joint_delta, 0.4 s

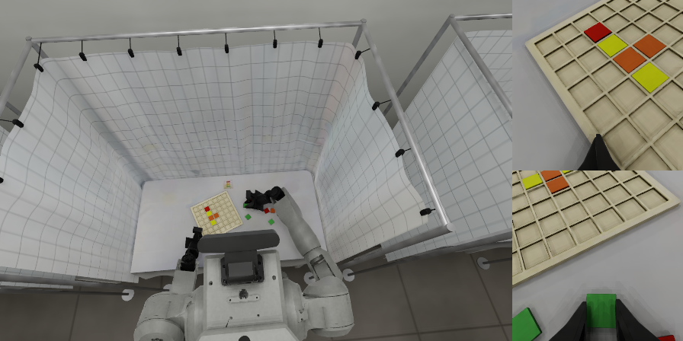R joints -8 -19 25 84 13 -15 69, 496 -9 13, 0 79 -61, 99 -7 -9, 23. L joints -39 14 -1 -118 -1 26 7, 358 239 19, 78 -13 -62, -24 -96 -11, 0. Camera 37 -30 1355, 44 -3 -90, -7 -100 0

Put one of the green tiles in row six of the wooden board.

R491498523550512471533494
